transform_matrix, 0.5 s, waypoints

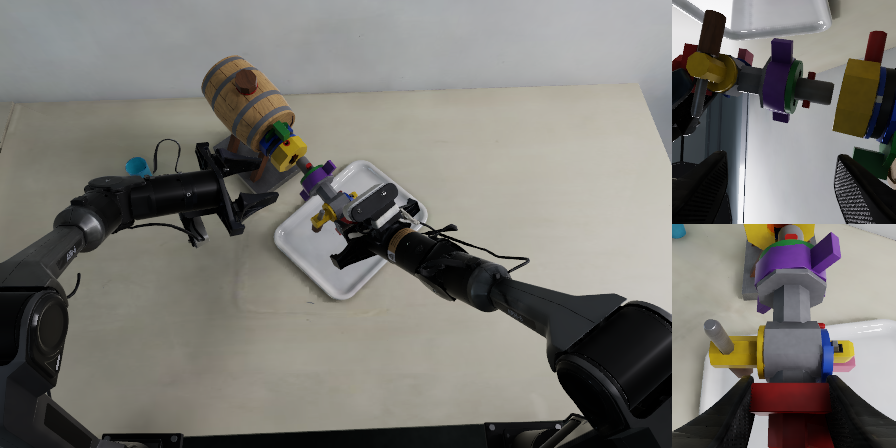R 367 -38 129, 64 52 -57, 61 -79 -4, 42. L 406 107 192, 37 -84 -40, 91 41 0, 65. Camera 2 -4 857, 44 -1 -90, -3 -100 0
right matrix: 0.472 0.608 0.638 0.367 0.324 -0.793 0.515 -0.038 0.820 -0.037 -0.572 0.129; gripper: 0.042
left matrix: -0.161 0.914 0.373 0.406 0.367 0.406 -0.837 0.107 -0.916 0.002 -0.401 0.192; gripper: 0.065

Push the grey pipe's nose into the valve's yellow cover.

right matrix: 0.456 0.628 0.630 0.366 0.355 -0.778 0.519 -0.036 0.816 -0.013 -0.578 0.129; gripper: 0.028
left matrix: -0.166 0.912 0.374 0.406 0.359 0.409 -0.839 0.108 -0.918 -0.004 -0.396 0.193
